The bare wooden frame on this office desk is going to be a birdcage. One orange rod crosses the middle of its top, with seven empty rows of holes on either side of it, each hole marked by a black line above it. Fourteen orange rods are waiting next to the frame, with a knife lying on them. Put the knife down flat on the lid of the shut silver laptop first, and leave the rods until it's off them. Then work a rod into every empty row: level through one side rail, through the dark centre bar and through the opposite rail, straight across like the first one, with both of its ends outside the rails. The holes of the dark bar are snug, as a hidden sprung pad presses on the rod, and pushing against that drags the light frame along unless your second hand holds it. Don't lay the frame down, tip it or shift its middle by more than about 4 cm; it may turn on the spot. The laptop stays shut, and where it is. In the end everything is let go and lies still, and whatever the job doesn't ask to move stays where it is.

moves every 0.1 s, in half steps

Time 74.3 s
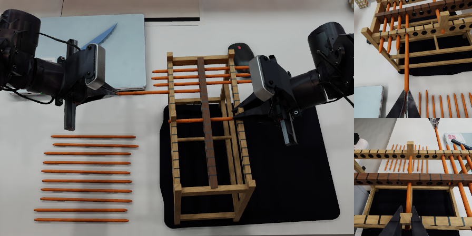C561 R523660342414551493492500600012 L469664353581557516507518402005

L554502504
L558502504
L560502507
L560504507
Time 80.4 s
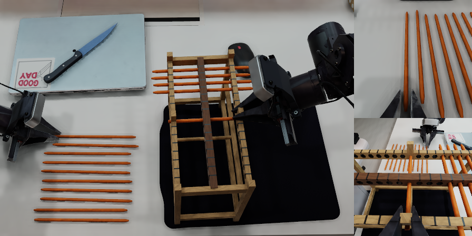C561 R523660342414551493492500600012 L430709353583557501502499400014

L502516504
L498516502
L498516502500500506486
L498516502500500506486
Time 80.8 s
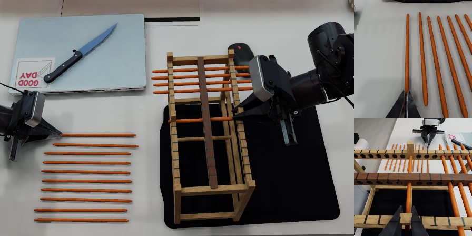C561 R523660342414551493492500600012 L431709354583555503503500400005

L496516498497502508500
L496516496499504508500
L496514498499504508500
L496500496499502508496
L496484496498502506496
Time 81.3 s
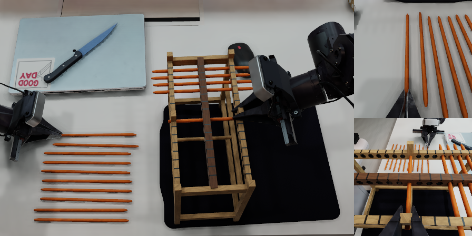C561 R523660342414551493492500600012 L431709354583556502503499400005

L496444494504502506496
L497404490508498503496
L501360488516494495496
L507342487523492490496
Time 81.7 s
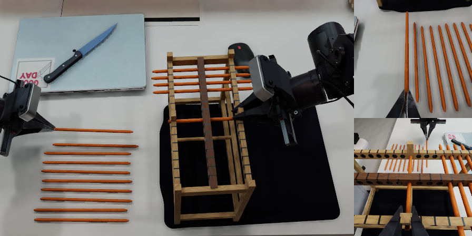C561 R523660342414551493492500600012 L430694351579561504502505400005

L514342481523490488496
L520346477523490488496
L534370481517492487496
L545390485511494487496
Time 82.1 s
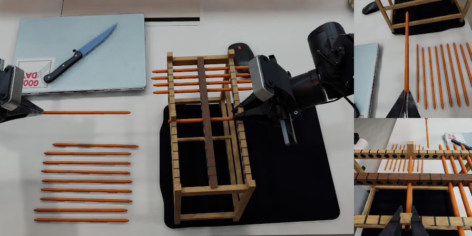C561 R523660342414551493492500600012 L432671348578561515505517402005

L557432494505496486496
L564458499503496486496
L566472507503496486496
L565472511505498488496
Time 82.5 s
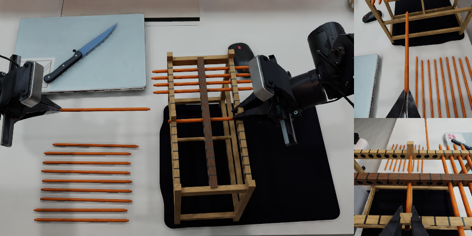C561 R523660342414551493492500600012 L442668347578561515506516401005

L550470508505498488496
L536472505505498488496
L522474504503498488496
L516474503505498488496
